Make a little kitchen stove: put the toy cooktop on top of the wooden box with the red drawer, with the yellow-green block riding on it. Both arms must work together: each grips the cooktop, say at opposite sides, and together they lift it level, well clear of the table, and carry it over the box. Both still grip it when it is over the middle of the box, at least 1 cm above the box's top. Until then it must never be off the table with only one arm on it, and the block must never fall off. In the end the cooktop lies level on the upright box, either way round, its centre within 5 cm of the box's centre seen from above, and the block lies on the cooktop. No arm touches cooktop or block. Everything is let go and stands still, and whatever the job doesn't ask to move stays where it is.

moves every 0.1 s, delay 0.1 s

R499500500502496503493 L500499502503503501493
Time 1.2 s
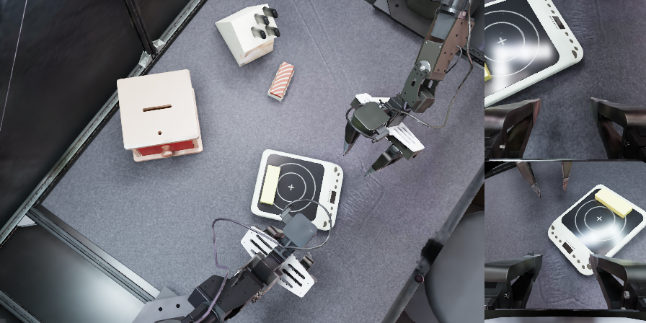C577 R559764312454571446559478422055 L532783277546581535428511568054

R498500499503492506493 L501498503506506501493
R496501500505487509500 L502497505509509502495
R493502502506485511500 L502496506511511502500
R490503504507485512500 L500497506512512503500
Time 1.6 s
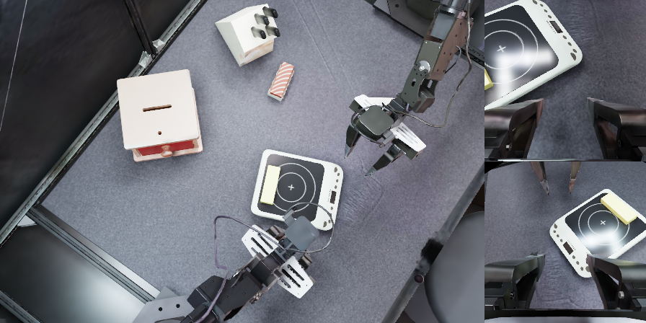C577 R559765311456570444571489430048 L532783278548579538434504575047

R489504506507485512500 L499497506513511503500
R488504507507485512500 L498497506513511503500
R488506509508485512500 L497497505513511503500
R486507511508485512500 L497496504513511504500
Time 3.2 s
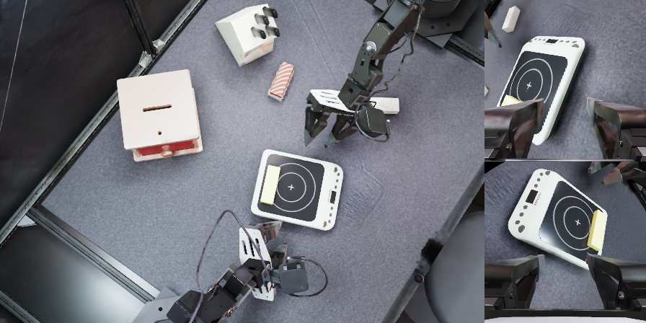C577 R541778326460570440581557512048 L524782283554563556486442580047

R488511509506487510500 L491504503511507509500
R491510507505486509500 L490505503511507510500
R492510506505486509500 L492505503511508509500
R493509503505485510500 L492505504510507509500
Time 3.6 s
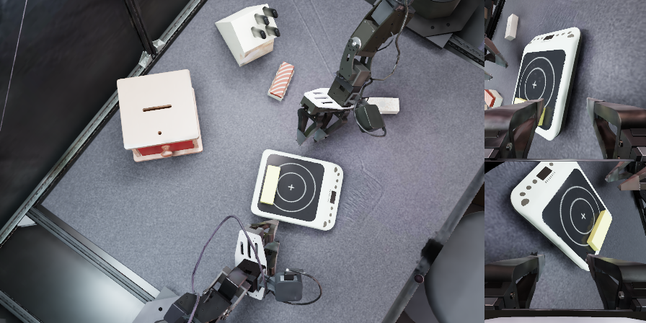C577 R538782328462569439568566532048 L522783284553561559501430571047

R495508501505484510500 L493506504510508510500
R496505498504484510500 L494506504510508510500
R497504496503484510500 L495506505510508511500
R497502493502485510500 L497505505509507510500
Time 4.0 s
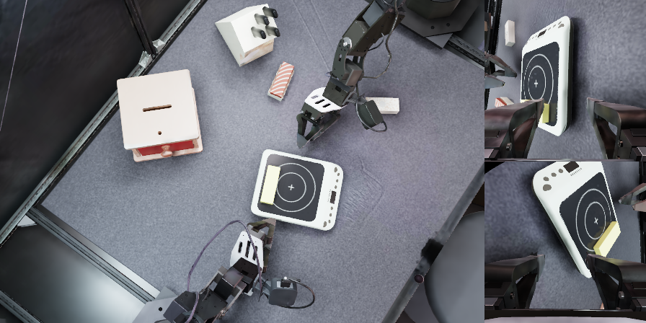C577 R539786328467570436550570551048 L520785286551559562517422560047

R497500492501486509500 L498505504508507509500
R497498493500490507500 L498503505507505506500
R497498493500491507500 L500502505506504505500
R498497493500491507500 L501502505506504505500
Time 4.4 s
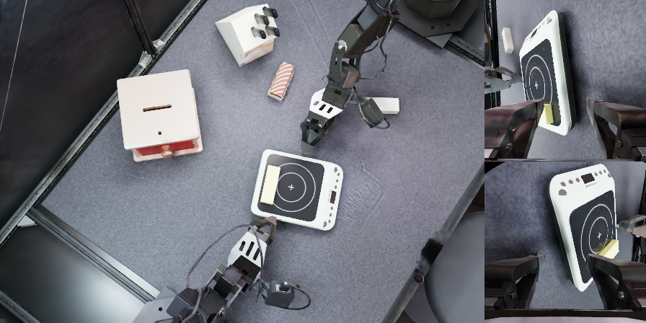C577 R540787326471568433534573560048 L519787287551558564529419551047

R498496492499491507500 L502502505506505506500
R498497494499494504500 L502500504504503504500
R496496496 L501499503
R495495498 L502498503
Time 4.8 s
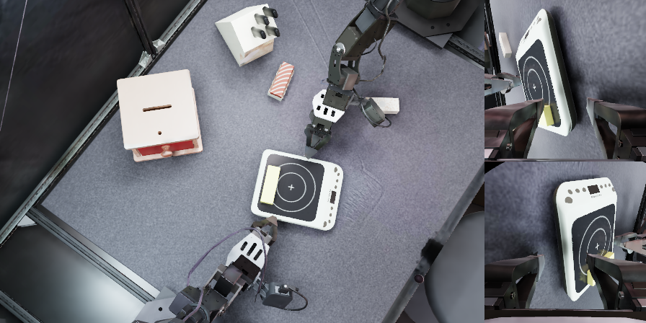C577 R541787324474567431524574563048 L519788288550558564536419546047

R495496499 L502498502
R494496499 L502497503
R494495499 L502497503
R496496499 L502497503
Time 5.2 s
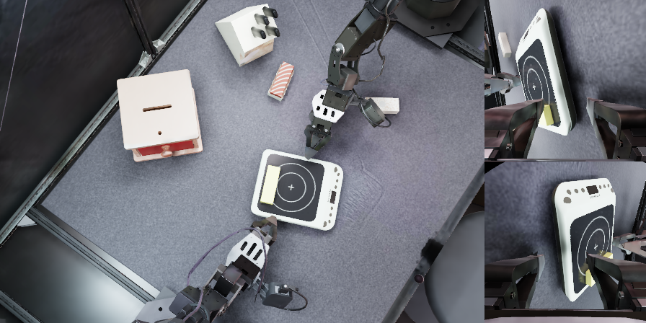C577 R540787324473567431524574563048 L519788288550558564536419546047

R497497500 L501498502
R499499500 L501498501
hold
R499498500
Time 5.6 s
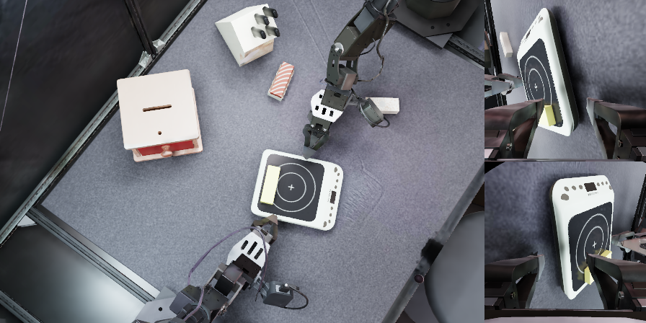C577 R539786324473567430524575562048 L519788288550558564536419546047

hold
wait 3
R499505495 L506506504
R498510490 L510510508
R498513488 L513511509
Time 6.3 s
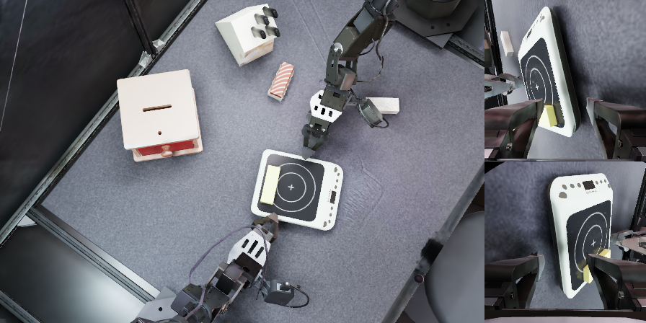C577 R538787323472566430524575561048 L521788290550557565535418546047

R501512490 L510508505
R502508489 L508507504
R502506488 L507506505
R502505488 L507505506
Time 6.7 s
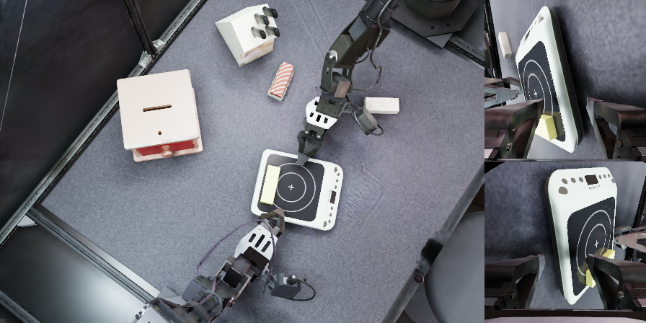C577 R536790321472566430525575561048 L524791293550557565535418546047

R501505489 L506504505
R501505490 L505504504
R503505490 L504505503
R503505490 L504505503
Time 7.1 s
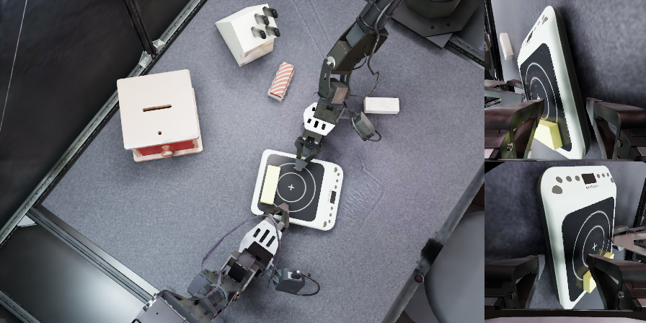C577 R535790318472566430524575561048 L526791295550557565535418545046

R503503493 L502505501
R504503495 L500505499
R505503495 L499505500
R505502494 L500505499
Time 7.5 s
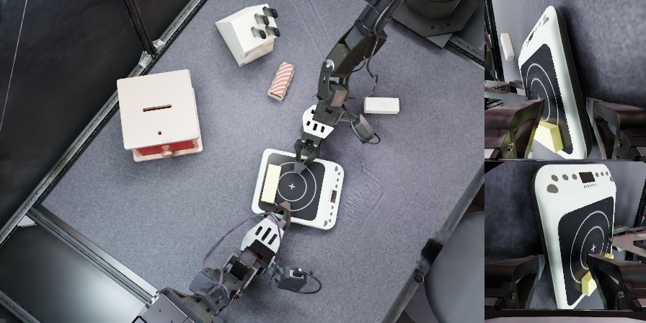C577 R535791317471566431525575561048 L527791295551556565535417544046

R506503496501499499495 L499505499498500500495
R505502495501499500495 L500505499498500500495
R505502495500499500492 L499505499498500500492
R504502496500499500492 L500503499499500500492
R504501497500499500492 L499503499499499500492
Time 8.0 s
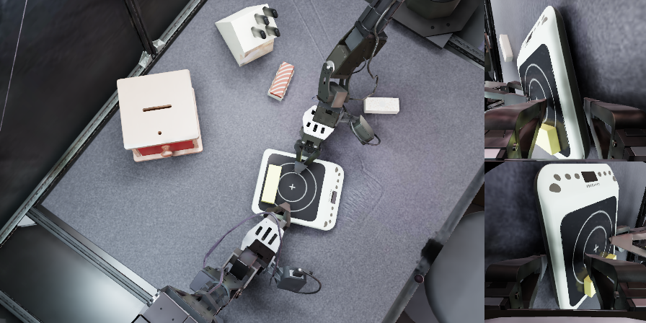C577 R535791317471567431525574562041 L527791295551557565535418545040

R504500496500499500492 L499502499499499500495
R504500496500499500495 L499503499499500500495
R504500496500499499495 L499502500499500500506
R504500496500499500506 L499503499
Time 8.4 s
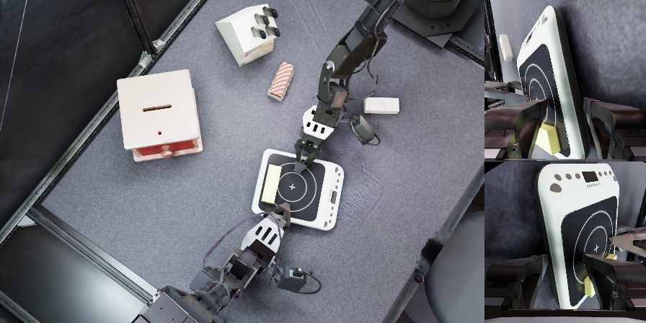C577 R535791317471567431525574562041 L527791295551557565535418545040

R504500496 L499503499
R504500496 L499503499
R504500496 L500502500
R504499496 L499503499
R504499496 L499502500
R504500496 L499503499
R503500496 L499502499
R504500496 L499502500
R504500496 L499502499
R504500496 L499502500
R504500496 L499502499
R504500496 L499502499
R504500497 L499502500
R505500496 L499502499
R504500497 L499503499
R503500496 L500502499
R504500497 L499502500
R504500496 L499502499
R504500495 L500502499
R504500496 L499502499
R503500496 L499502499
R503490495 L500492501
R503481492 L501481503
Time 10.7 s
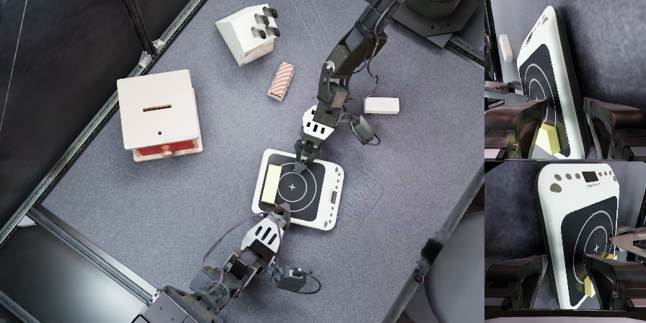C577 R535791317472567432525574562042 L527791295551558564535418546041

R502466493499501500500 L500466504501502500500
R502453495499503502500 L498454506502503499500
R501454498499504502500 L497455507502504499500
R500458498499505503500 L496460509502504499500
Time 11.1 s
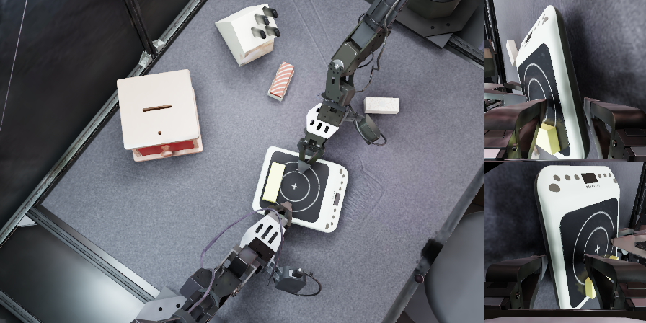C577 R537781316471568433530573561042 L527780294553559560539419545041

R499466498499504503500 L495468509502503499500
R498471499500503504500 L495473509503503499500
R498474498500502503500 L495476508503503500500
R498475498500501504500 L496477508502503500500
